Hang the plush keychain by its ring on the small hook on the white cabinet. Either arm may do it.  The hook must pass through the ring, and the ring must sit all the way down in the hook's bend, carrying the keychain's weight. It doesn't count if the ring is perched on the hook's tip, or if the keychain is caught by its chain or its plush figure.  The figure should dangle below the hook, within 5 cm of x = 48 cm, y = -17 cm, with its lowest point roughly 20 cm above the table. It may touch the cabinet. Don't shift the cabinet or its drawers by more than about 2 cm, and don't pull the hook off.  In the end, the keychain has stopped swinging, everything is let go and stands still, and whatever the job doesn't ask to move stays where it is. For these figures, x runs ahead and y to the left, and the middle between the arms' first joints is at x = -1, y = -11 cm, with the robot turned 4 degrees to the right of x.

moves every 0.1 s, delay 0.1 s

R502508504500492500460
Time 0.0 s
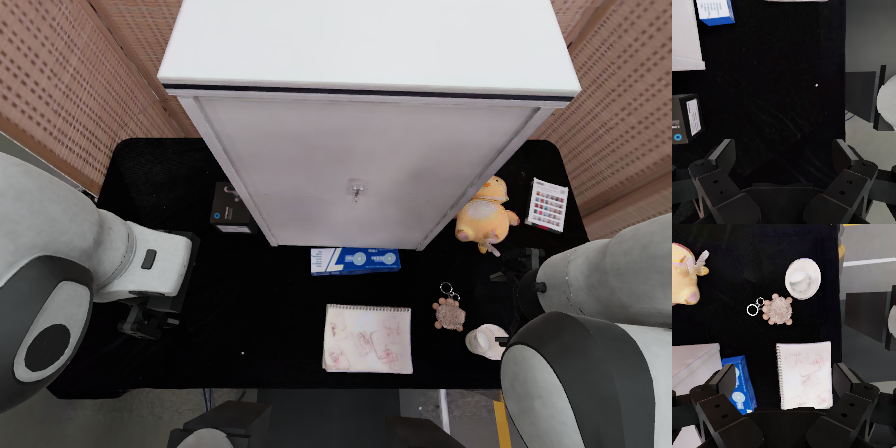C568 R567623262499600501488501401085e555540143 L442628270501600496491496400085e431539156

R503516508500483500460
R505523511500480500460
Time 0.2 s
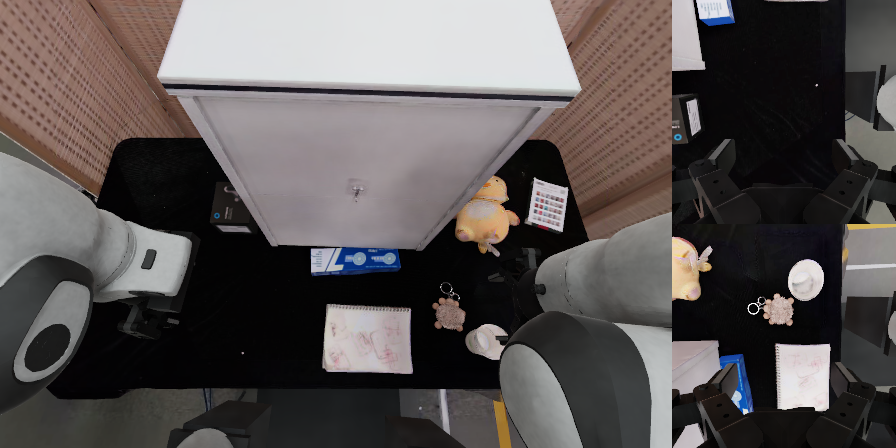C568 R568625263499600501497501400076e556539144 L442628270501600496491496400085e431539156

R505522511500481499469
R504519510500481499479
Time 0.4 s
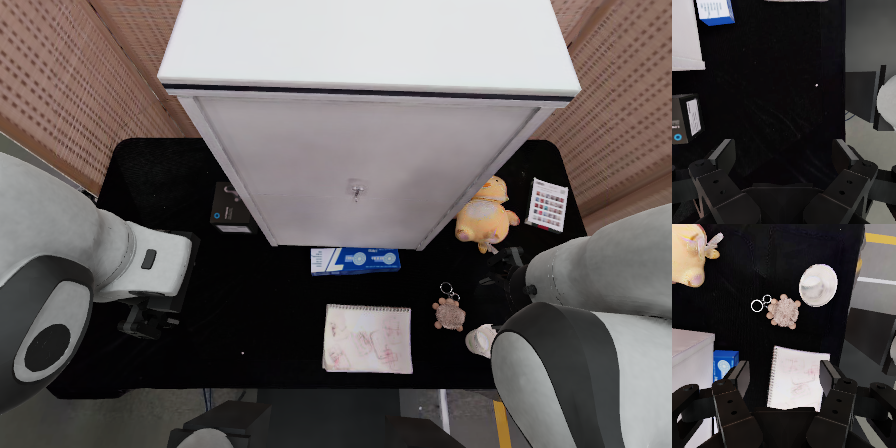C568 R569631266500600501516501401052e558537149 L442628270501600496491496400085e431539156

R504519509500481500488
R504521510500481500500
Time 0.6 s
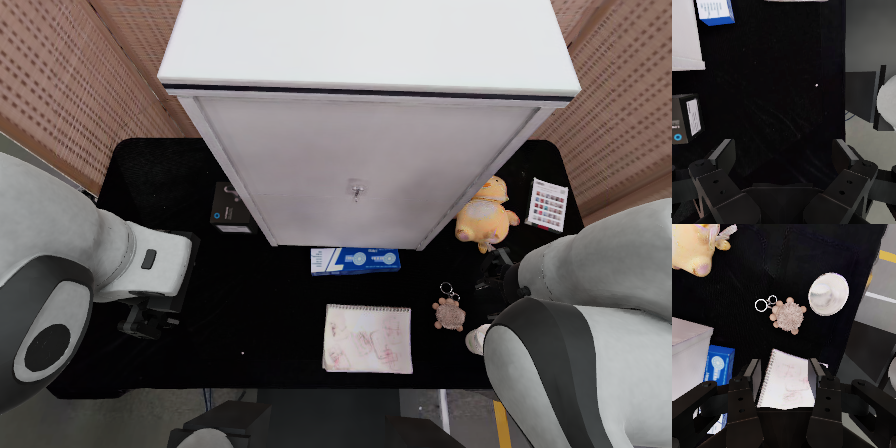C568 R569634268500600501530501405041e560536152 L442628270501600496491496400085e431539156

R505522510500480500500
R504522510500480500500
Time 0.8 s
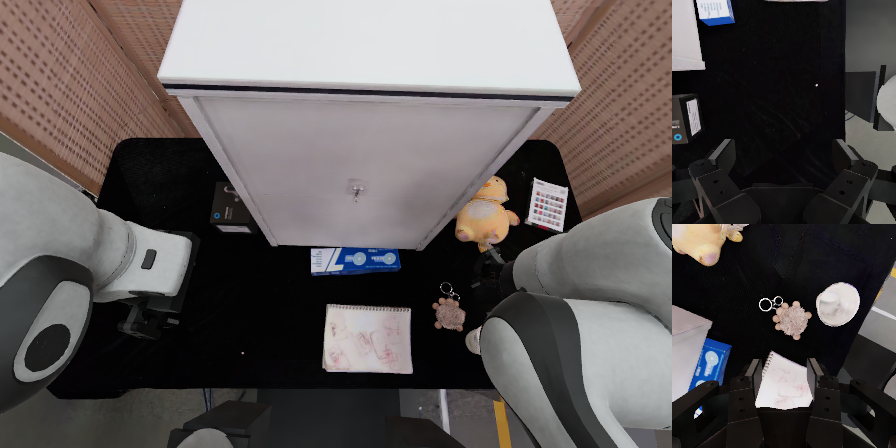C568 R570639269500600501544501410040e562534157 L442628270501600496491496400085e431539156

R504521510500481500500
R505522510500481500500
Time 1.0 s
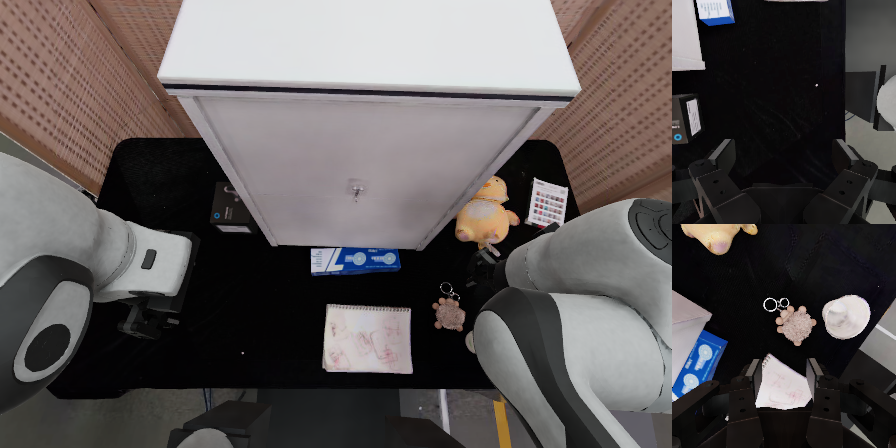C568 R571643271500600501556501417040e563533161 L442628270501600496491496400085e431539156

R504523510500481500500
R504523510500481500500
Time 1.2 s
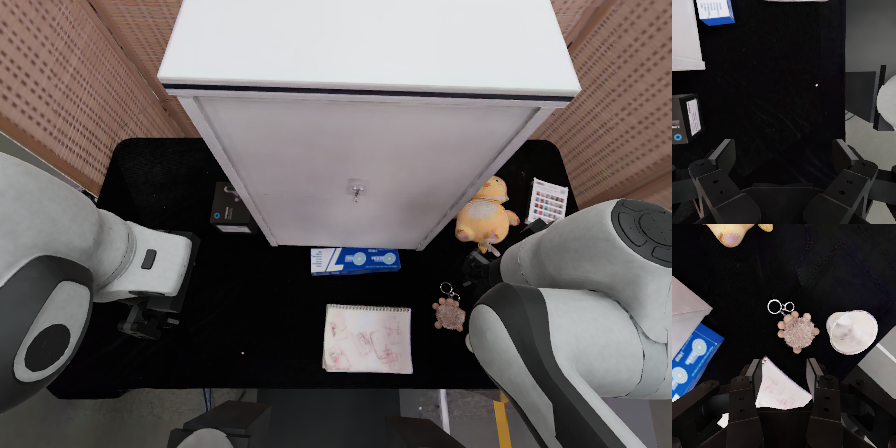C568 R572648273500600500568500426040e564533166 L442628270501600496491496400085e431539156

R504523509500481499500
R504523509500481499500
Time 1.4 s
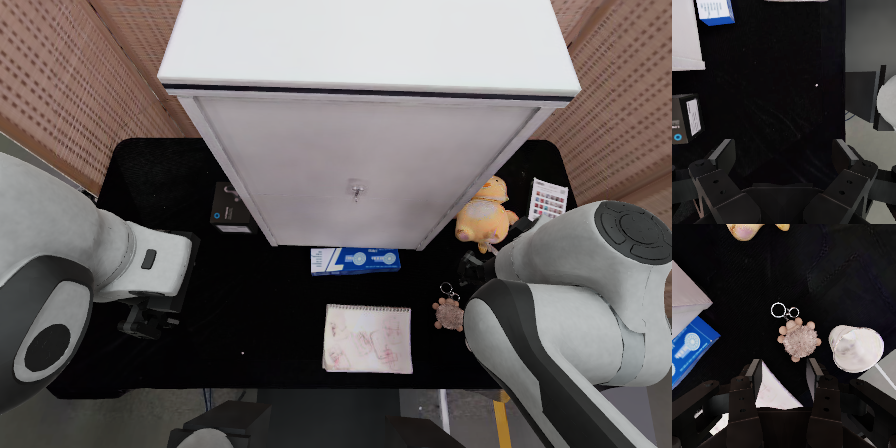C568 R573653275500600500578500437040e564532171 L442628270501600496491496400085e431539156

R504524510500480500500
R505526510500480500500
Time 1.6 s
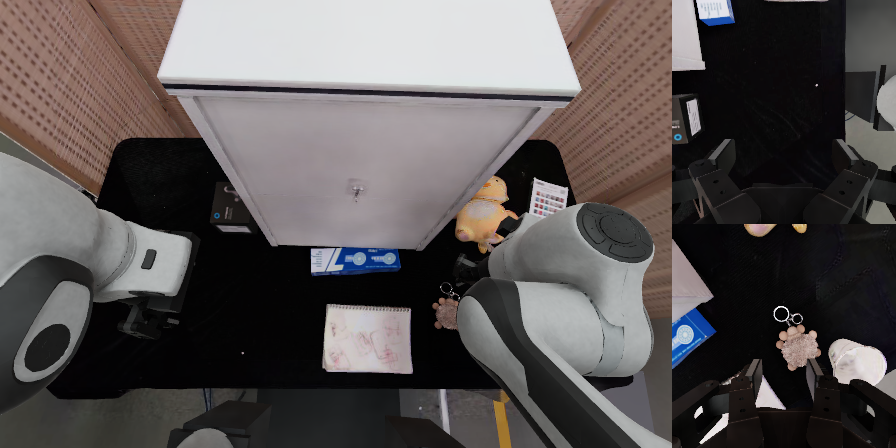C568 R574658277501600500586499450040e565532177 L442628270501600496491496400085e431539156

R504526510500481500500
R503527510500481500500
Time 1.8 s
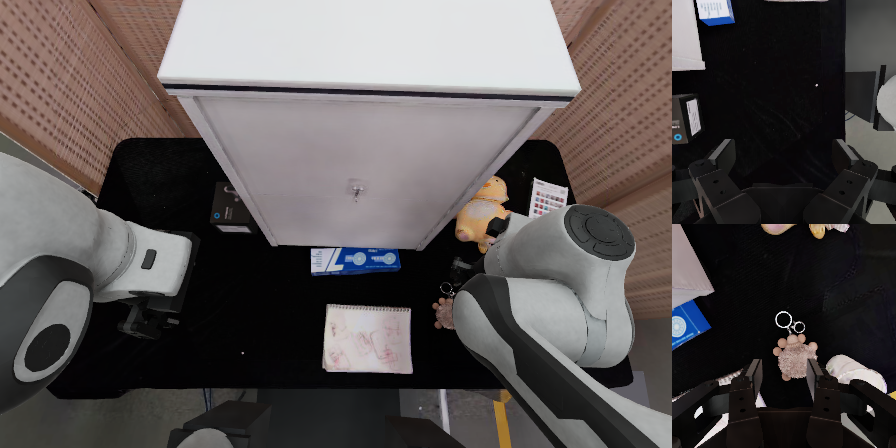C568 R575663278501600500593499463040e565532183 L442628270501600496491496400085e431539156

R503528510500481501500
R503527509499483501500
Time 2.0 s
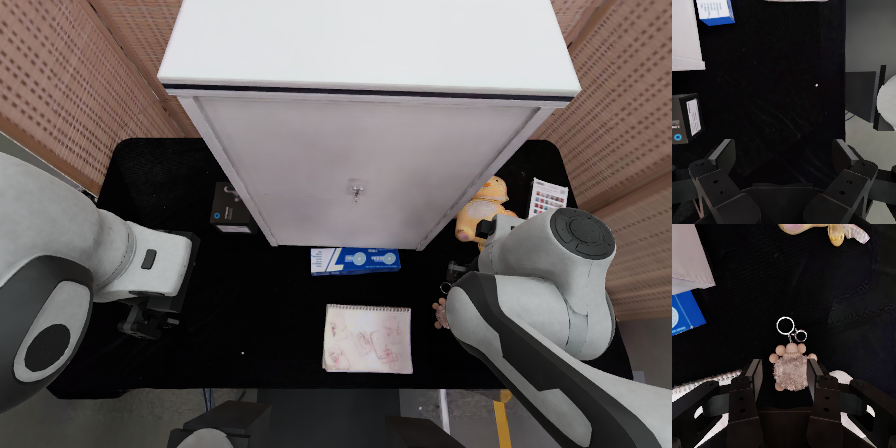C568 R575669280501600500597499477040e564532190 L442628270501600496491496400085e431539156

R502524507500486500500
R501519506500489500500
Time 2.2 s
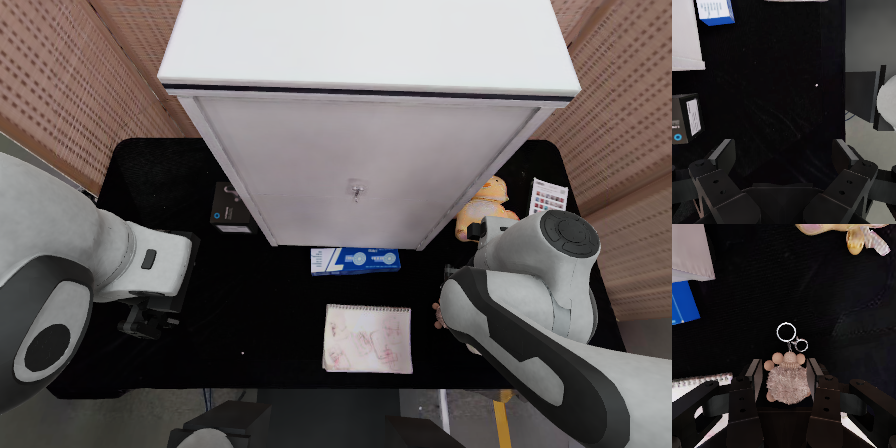C568 R576673281501600500599499485040e563533195 L442628270501600496491496400085e431539156

R501511503500494500500
R501509502500495501500
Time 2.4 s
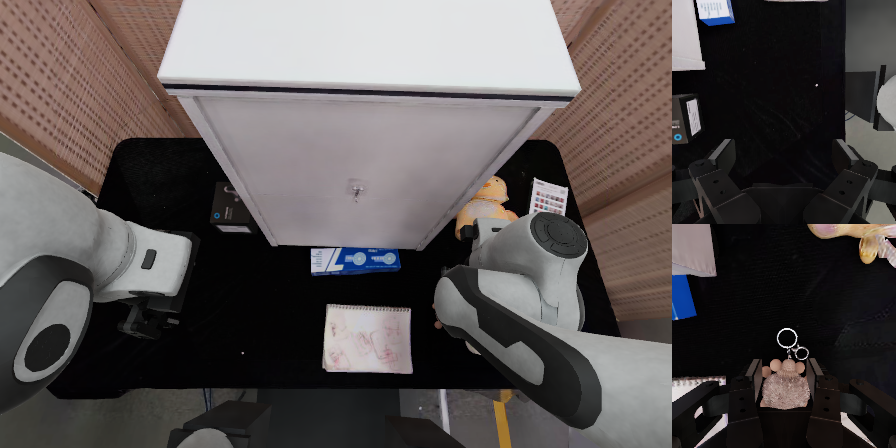C568 R576677282501600500600499492040e562534199 L442628270501600496491496400085e431539156

R501508503500494500500
R500511502500495500500
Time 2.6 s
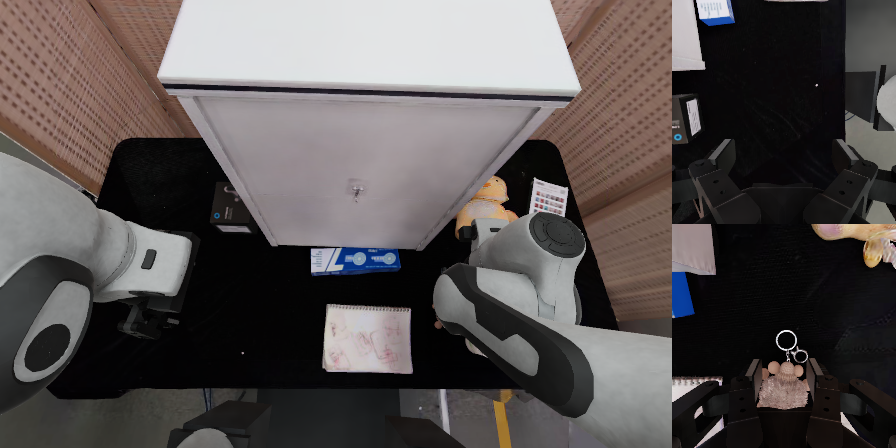C568 R576678282501600500600499496040e562535201 L442628270501600496491496400085e431539156

R500510503500496500500
R500507502500497501500
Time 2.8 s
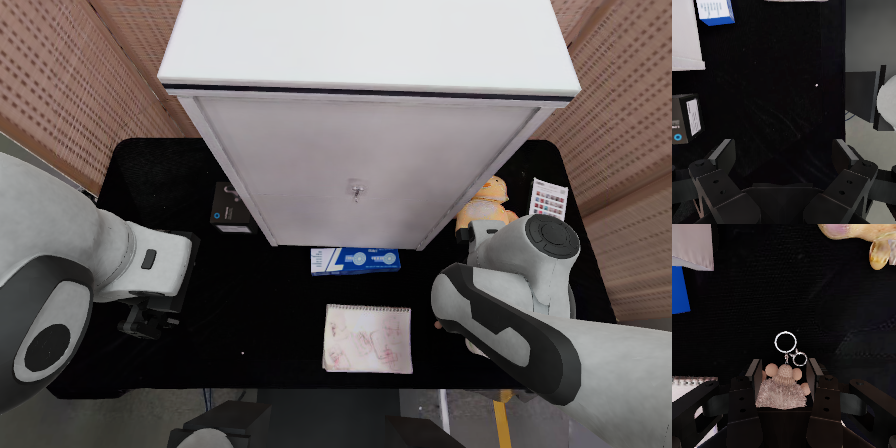C568 R576681283501600500600499500040e561535203 L442628270501600496491496400085e431539156

R501507502500497500500
R501508502500496500500
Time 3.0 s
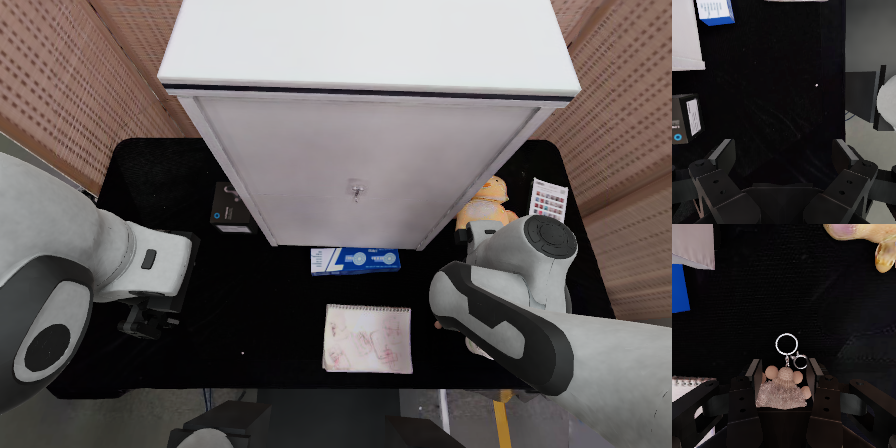C568 R577682283501600500600499502040e561536205 L442628270501600496491496400085e431539156

R500507502500497500500
R500504501
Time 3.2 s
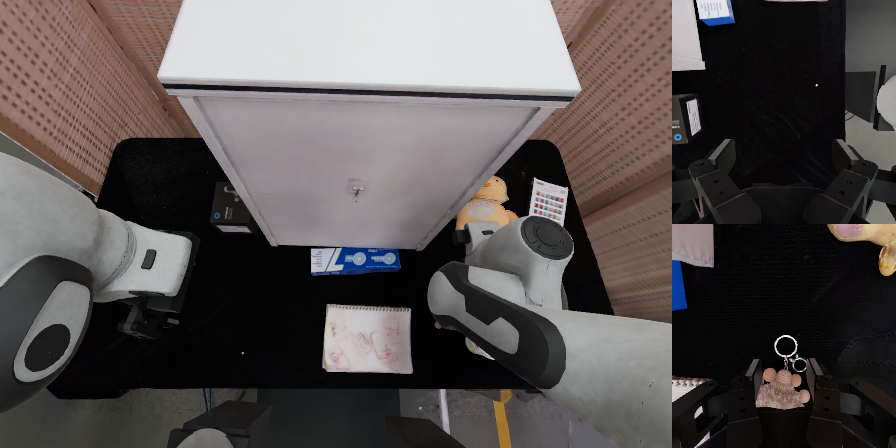C568 R577683283501600500600499504040e561536206 L442628270501600496491496400085e431539156

hold
hold
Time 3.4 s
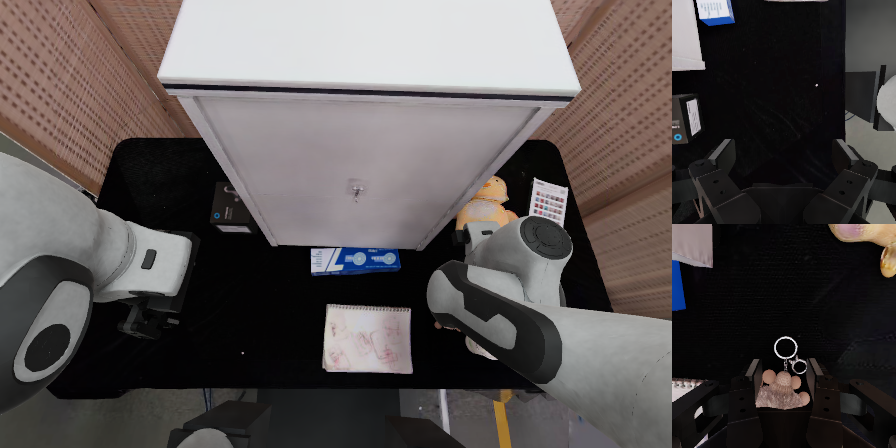C568 R577683283501600500600499505040e561537207 L442628270501600496491496400085e431539156

hold
R501512501
R502522501
R502526501
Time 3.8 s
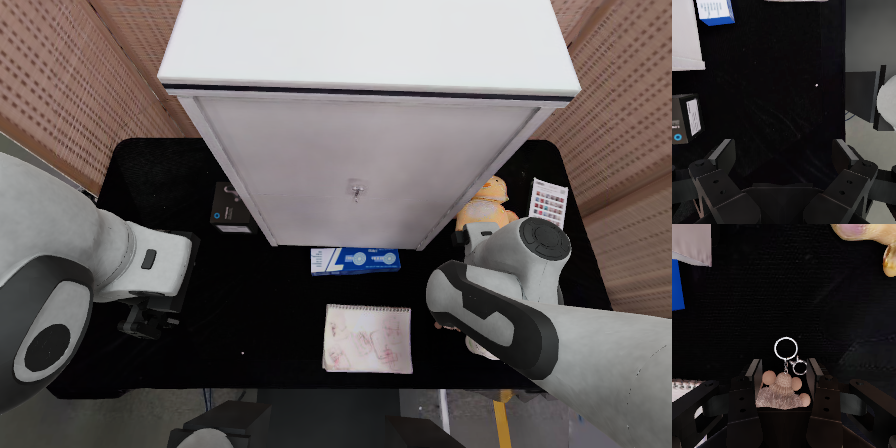C568 R577688283501600500600499505040e560538211 L442628270501600496491496400085e431539156

R501515502
R500508502
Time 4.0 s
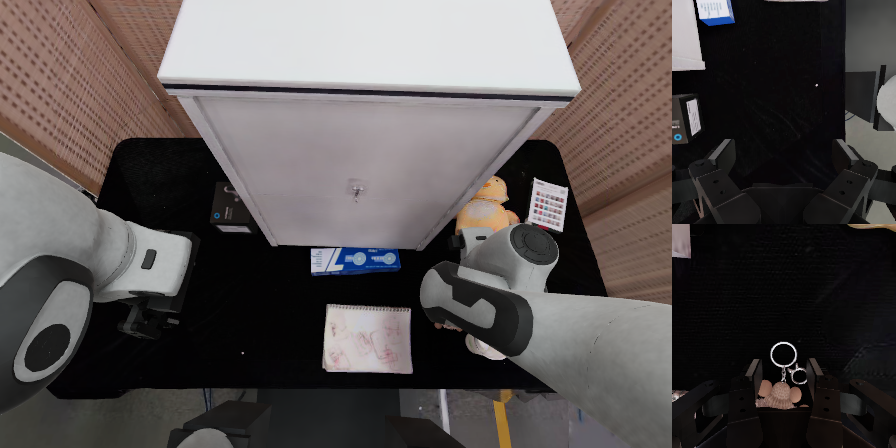C568 R577692283501600500600499505040e559540215 L442628270501600496491496400085e431539156

R500508501
R500512501
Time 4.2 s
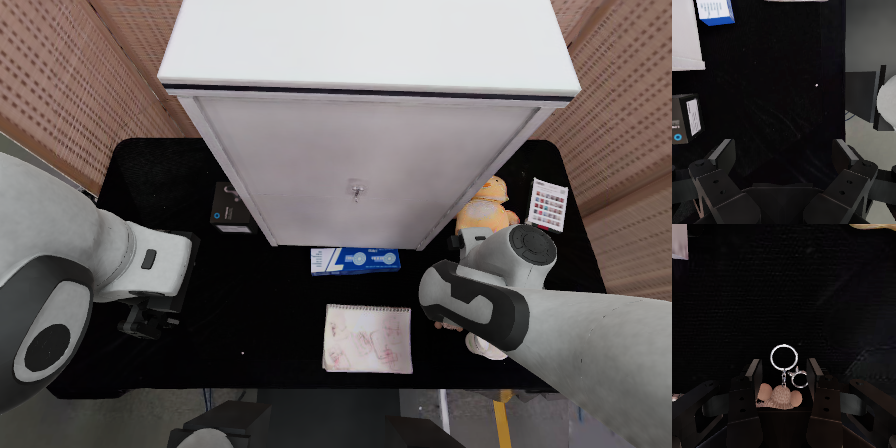C568 R577693283500600500600500505040e559541217 L442628270501600496491496400085e431539156

R500510501
R500507501
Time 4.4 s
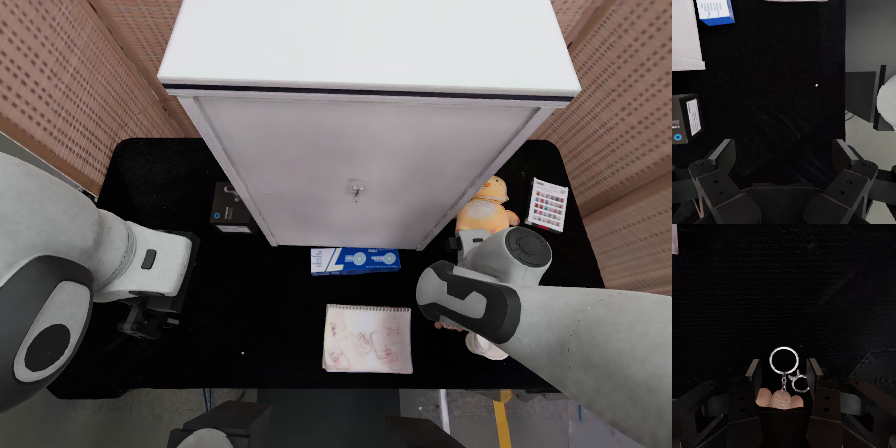C568 R577696283501600500600499505040e559542218 L442628270501600496491496400085e431539156

R500506501
R500506501
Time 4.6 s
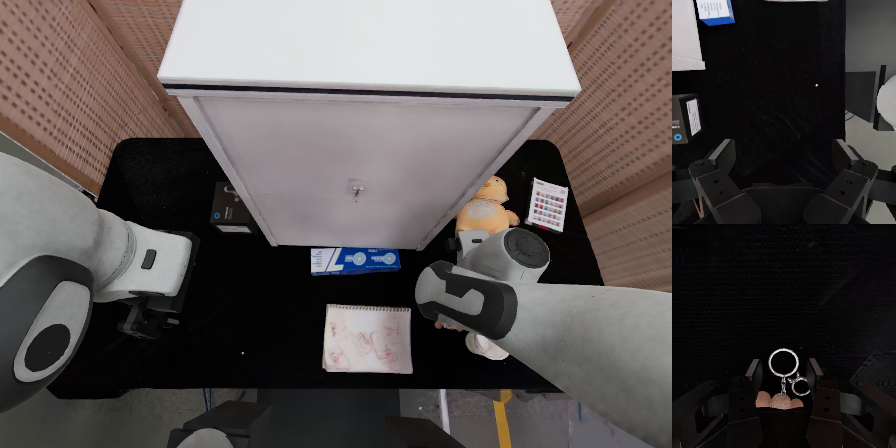C568 R577697283501600500600499505040e559543220 L442628270501600496491496400085e431539156

R500505501
R500504501
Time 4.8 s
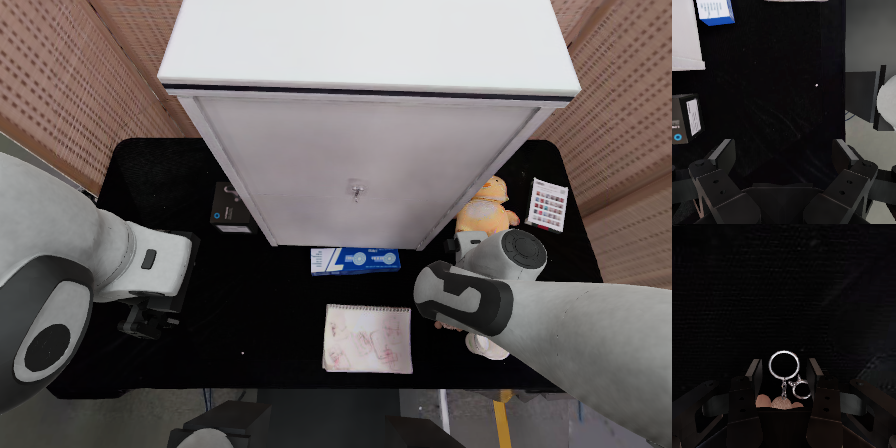C568 R577698283501600500600499505040e559543221 L442628270501600496491496400085e431539156

R500503501
R500504501
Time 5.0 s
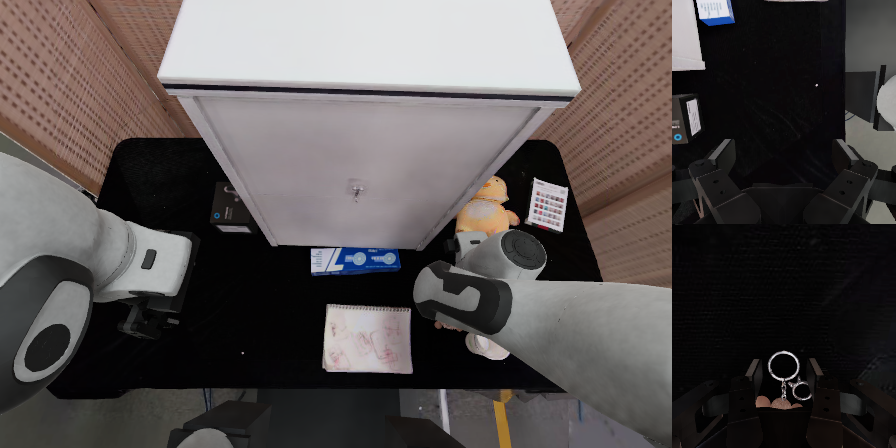C568 R577698283501600500600499505040e559543221 L442628270501600496491496400085e431539156

R500502501
hold
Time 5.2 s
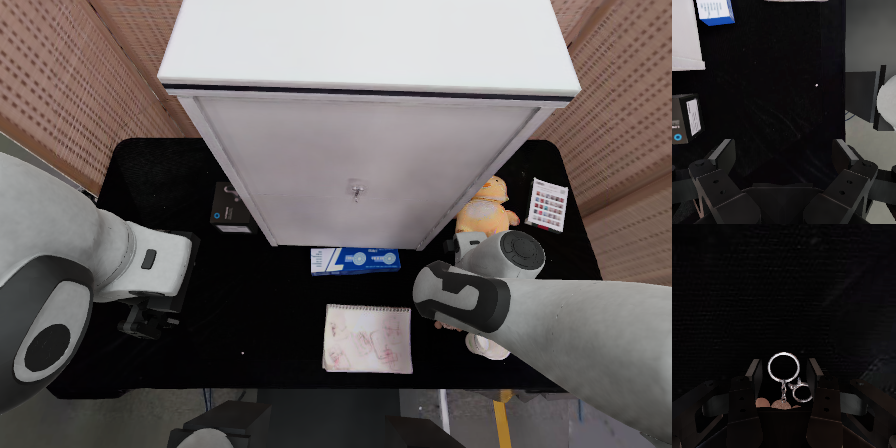C568 R577699283501600500600499504040e559544222 L442628270501600496491496400085e431539156

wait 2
R500500501
hold
R500500501500499500460
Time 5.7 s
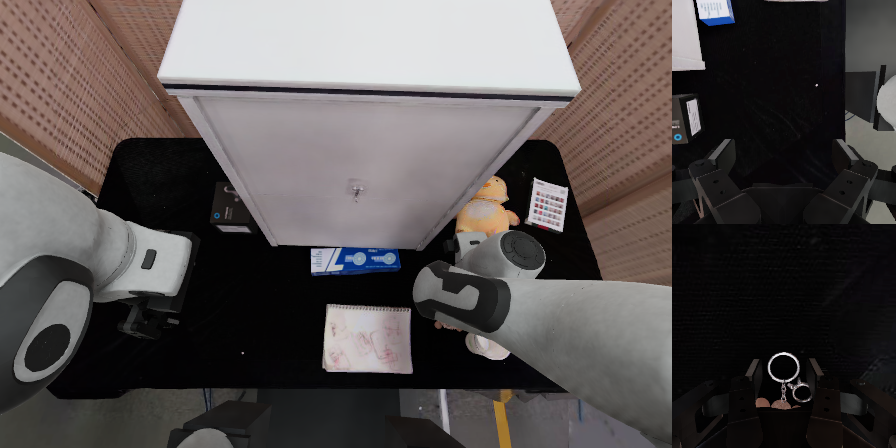C568 R577699283501600500600499505040e559544222 L442628270501600496491496400085e431539156

R500500500500500500460
R499500499500500500463
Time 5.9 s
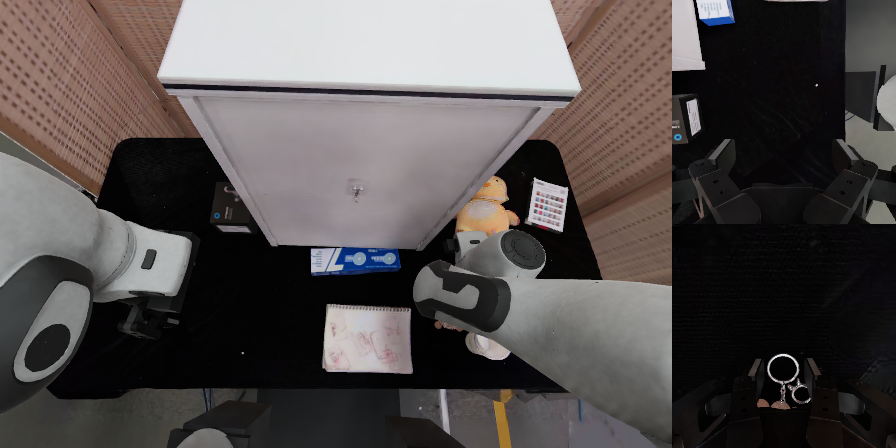C568 R578698284501600500600499505028e559544222 L442628270501600496491496400085e431539156

R498499498500500500472
R498499498500500500472
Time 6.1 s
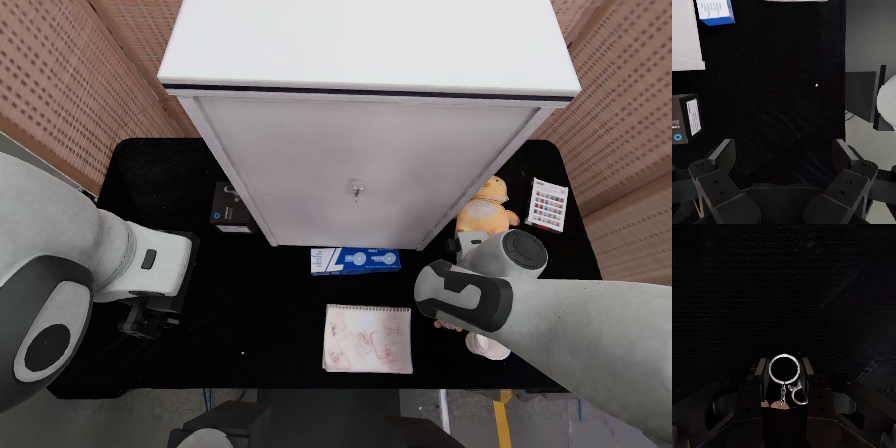C568 R578698284501600500600499505028e560544221 L442628270501600496491496400085e431539156

R498499498500500500472
hold
hold
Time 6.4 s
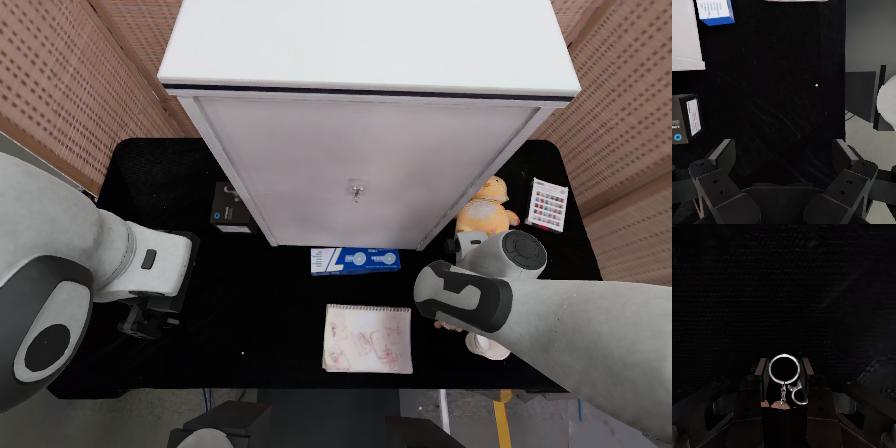C568 R578698283501600500600499505028e560543221 L442628270501600496491496400085e431539156

hold
hold
